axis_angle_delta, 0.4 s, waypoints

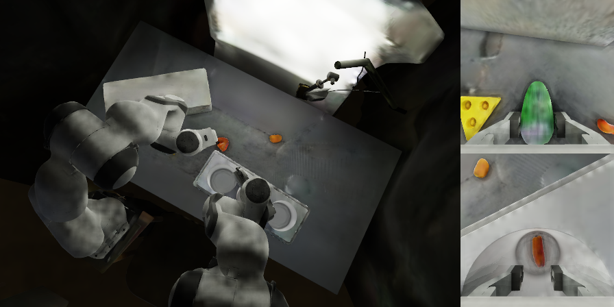R 312 -183 102, 0 1 -100, -50 -86 -1, 34. L 391 113 15, 14 15 -98, 72 -69 0, 38. Camera 212 -154 1340, 16 9 -98, 48 -88 0

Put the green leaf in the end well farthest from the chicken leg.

right position: -0.1 -1.9 7.2; rotation: -0.17 0.29 -0.94 1.2; gripper: 3.4
left position: 0.0 0.0 10.0; rotation: -0.81 0.51 0.28 2.0; gripper: 3.3
